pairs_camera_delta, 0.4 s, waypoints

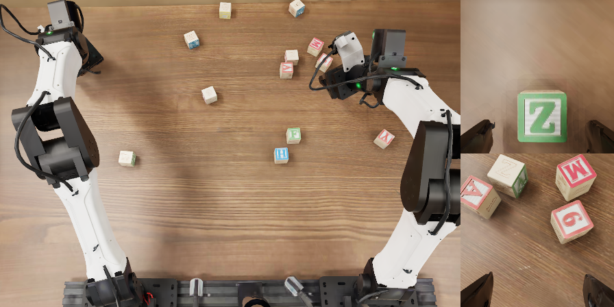R 248 -190 931, -34 -25 91, 87 -46 20, 59. L -391 -224 988, -33 -3 95, 72 -65 23, 58. Camera 895, -1 -32 -95

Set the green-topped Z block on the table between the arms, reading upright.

R: position x=+12 y=-29 z=+0 rotation rx=+0.1 ry=-2.3 rz=-13.3 grip=+1 | L: position x=-9 y=-5 z=+6 rotation rx=+1.3 ry=-0.5 rz=-0.7 grip=+1
